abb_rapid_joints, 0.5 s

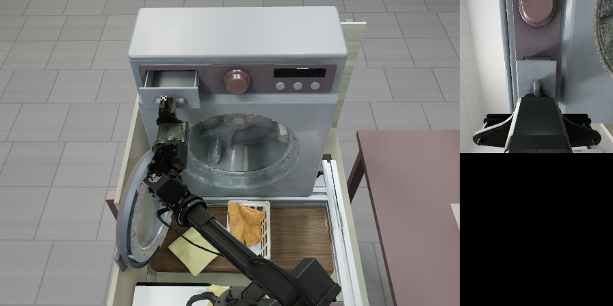R joints 47 -29 38 79 -45 15, 276 132 426, 100 4 1, 1 0 -100, 7. Camera -199 -7 927, 60 5 -80, 5 -100 -2
MoveAbsJ [46.8,-28.7,37.9,79.4,-45.0,15.3], vmax, fine, tool0;
g_MoveTo 7.0;

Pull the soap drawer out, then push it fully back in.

MoveAbsJ [39.7,-22.2,33.3,74.2,-38.9,20.7], vmax, fine, tool0;
g_MoveTo 0.0;
